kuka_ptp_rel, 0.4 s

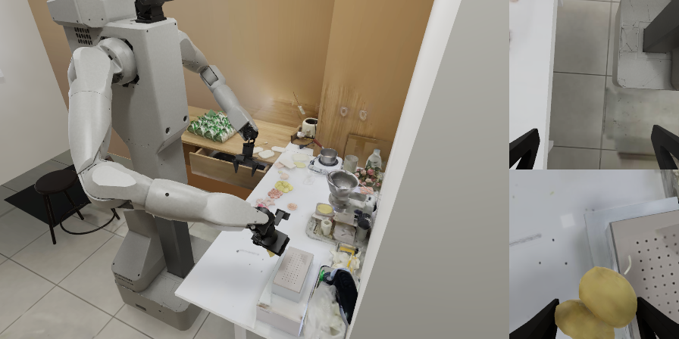R joints -49 -43 65 68 -9 -21 61, 670 -233 207, 8 42 -90, 98 -18 0, 61. L joints -18 56 -25 -105 -11 14 51, 301 282 82, 2 -42 -91, -100 -6 1, 89. Torso joints -100. Base. Camera 912 -923 1026, -34 75 -56, 91 42 0

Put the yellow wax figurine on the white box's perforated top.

R: GRIP(20.2)
SET_base({forward 19.1, left 5.1, turn_left -1.05})
